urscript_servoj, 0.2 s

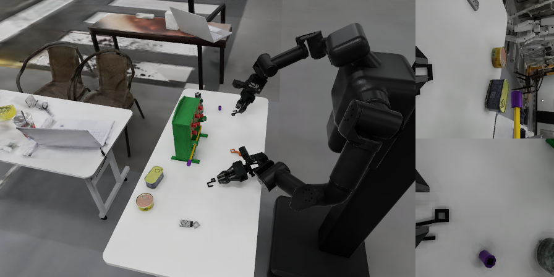R joints -41 -66 66 -91 -66 41 4, 461 -364 45, 40 21 -89, 47 -88 1, 39. L joints -11 23 -59 -82 42 -15 71, 460 171 37, 84 42 -34, 44 -90 -2, 14. Camera 330 950 1042, 17 -70 -69, -97 -24 0
servoj([-0.7227, -1.1485, 1.1492, -1.5931, -1.1538, 0.7154, 0.0642]) # right
rq_move(163) # right
servoj([-0.1943, 0.4079, -1.0279, -1.4308, 0.7341, -0.2641, 1.2413]) # left
rq_move(222) # left

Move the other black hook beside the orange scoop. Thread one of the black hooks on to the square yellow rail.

servoj([-0.7407, -1.1413, 1.1531, -1.5701, -1.1399, 0.7369, 0.0908]) # right
rq_move(162) # right
servoj([-0.1859, 0.3748, -1.0160, -1.3999, 0.7325, -0.2912, 1.2630]) # left
rq_move(225) # left
